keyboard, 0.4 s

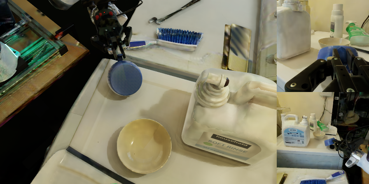R -58 532 394, 33 -6 -94, -94 1 -33, 18. Camera 715, 0 89 45, 100 0 0

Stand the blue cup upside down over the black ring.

> a7 f34 w19 i8 j3 x18
